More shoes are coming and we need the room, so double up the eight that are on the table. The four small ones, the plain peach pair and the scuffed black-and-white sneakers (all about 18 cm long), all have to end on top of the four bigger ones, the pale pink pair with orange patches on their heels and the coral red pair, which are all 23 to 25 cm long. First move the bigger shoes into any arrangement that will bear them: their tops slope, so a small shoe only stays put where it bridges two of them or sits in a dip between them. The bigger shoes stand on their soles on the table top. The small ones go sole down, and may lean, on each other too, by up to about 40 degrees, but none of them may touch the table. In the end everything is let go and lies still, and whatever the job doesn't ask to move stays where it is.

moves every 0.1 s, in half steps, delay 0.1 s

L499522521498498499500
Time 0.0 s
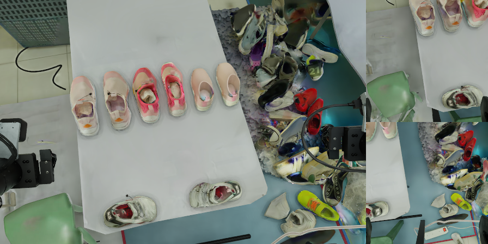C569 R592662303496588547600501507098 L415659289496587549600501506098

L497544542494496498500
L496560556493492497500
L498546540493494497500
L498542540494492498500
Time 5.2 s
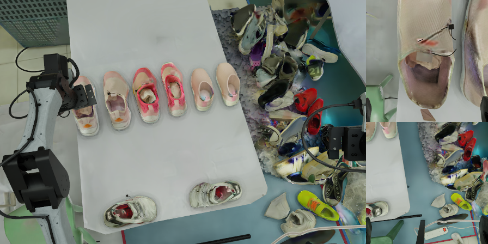C569 R592662303496588547600501507098 L410726351493597523594499533098

L500498504
L500498504
L500500504
L500498504
L500498504
L500498504
L500498504
L500500504
hold
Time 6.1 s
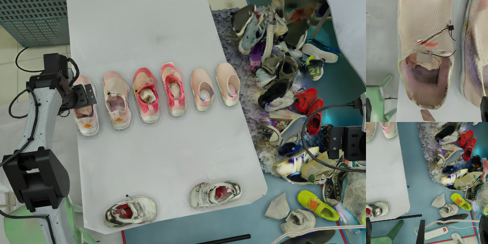C569 R592662303496588547600501507098 L410726352493597523594499534098

hold
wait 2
L497526509
L494554517
L490580522
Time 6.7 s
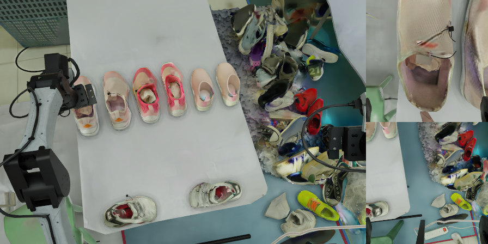C569 R592662303496588547600501507098 L410729353492597524594499534098

L490584515
L491560507
L492546505
L491540507
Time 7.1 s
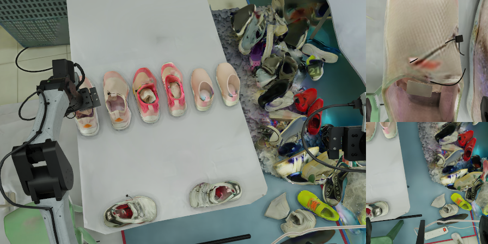C569 R592662303496588547600501507098 L410740356493597523594499534098

L489542507
L490540505
L490528505
L491518507
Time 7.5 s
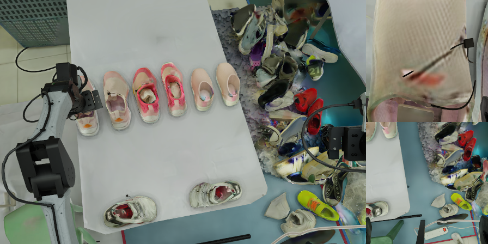C569 R592662303496588547600501507098 L410747356493597522594500534098

L491516507
L491518507
L491518507
L491518507
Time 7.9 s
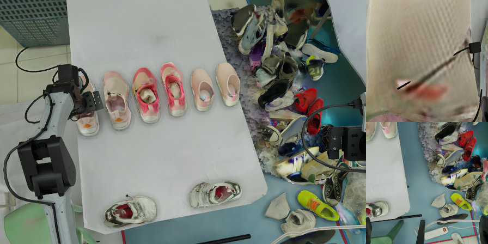C569 R592662303496588547600501507098 L409750357493597522594500534098

L491510507
L491502507
L491498507504500501494
L491498507504500501494
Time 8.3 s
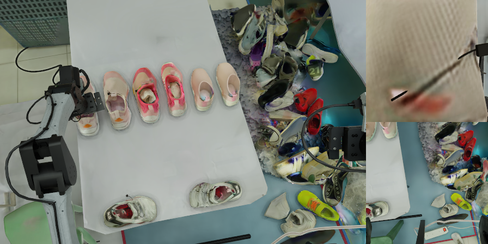C569 R592662303496588547600501507098 L409751357493597522594500534095

L493498506502500501488
L493498506503500499488
L493498506503500499488
L496498505503500497488
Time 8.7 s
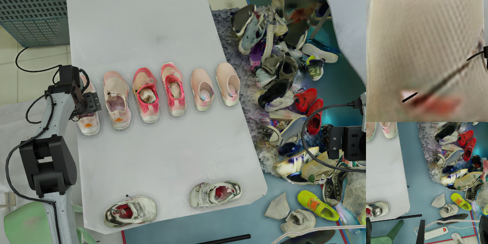C569 R592662303496588547600501507098 L408751357491597521594501534083

L496498505503500497488
L497498503503500497488
L497498503503500499494
L499500504503502499494
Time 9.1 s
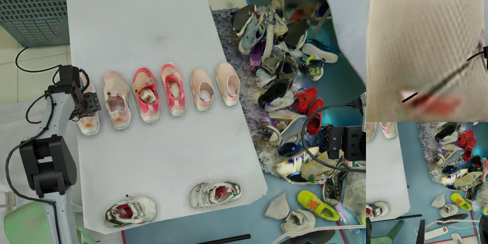C569 R592662303496588547600501507098 L409751357491597521594501534081

L497498503503500497494
L497498503503500497504
L497498503
L497498503
L497498503
L497498503
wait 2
